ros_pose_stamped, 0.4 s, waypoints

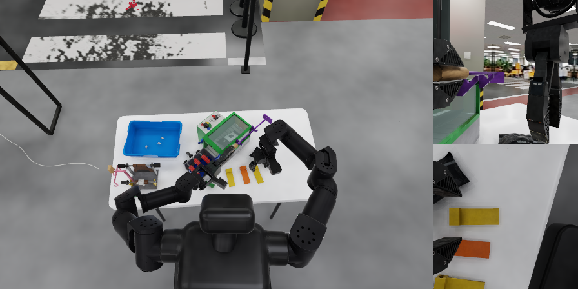R 453 -201 98, 0 -1 -100, -32 95 -1, 61. L 510 -50 196, 77 -64 -1, -2 0 -100, 20. Camera -93 15 1377, 47 1 -88, 1 -100 -1
right_pose: {position: {x: 0.4526, y: -0.2007, z: 0.0985}, orientation: {x: -0.165, y: 0.986, z: -0.003, w: 0.001}}
right_gripper: {position: 0.0609}
left_pose: {position: {x: 0.5101, y: -0.0495, z: 0.1964}, orientation: {x: -0.305, y: 0.643, z: -0.638, w: 0.294}}
left_gripper: {position: 0.0201}

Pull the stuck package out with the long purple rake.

right_pose: {position: {x: 0.4526, y: -0.2006, z: 0.0985}, orientation: {x: -0.164, y: 0.986, z: -0.002, w: 0.001}}
left_pose: {position: {x: 0.4703, y: -0.0033, z: 0.2539}, orientation: {x: -0.302, y: 0.640, z: -0.641, w: 0.297}}
left_gripper: {position: 0.0070}
